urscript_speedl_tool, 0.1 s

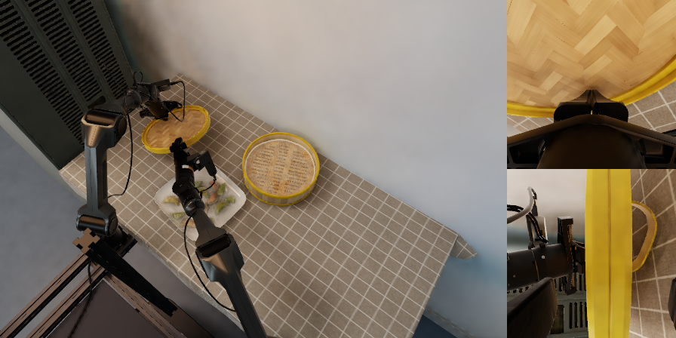R -247 957 675, -20 31 93, 24 93 -27, 64. L -349 1024 870, 6 95 31, -97 13 -22, 0. Camera 1061, 0 85 52, 100 0 0

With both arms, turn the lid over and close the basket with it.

speedl(in_tool([-0.001, -0.004, 0.032, 0.10, -0.02, 0.02]), a=5) # right
rq_move(94) # right
speedl(in_tool([0.000, 0.000, 0.000, 0.00, 0.00, 0.00]), a=5) # left
rq_move(255) # left
